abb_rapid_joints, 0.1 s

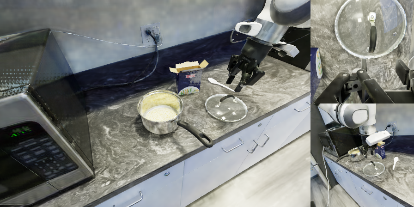R joints -42 20 39 -114 6 132 -85, 616 5 128, 7 28 -96, -97 25 0, 50. Camera 326 453 483, 68 -29 -67, -46 -89 -8
MoveAbsJ [-41.8,20.0,39.4,-113.9,5.7,132.4,-85.1], vmax, fine, tool0;
g_MoveTo 49.9;

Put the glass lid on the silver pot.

MoveAbsJ [-40.0,26.1,37.6,-112.1,1.0,134.6,-87.1], vmax, fine, tool0;
g_MoveTo 49.8;
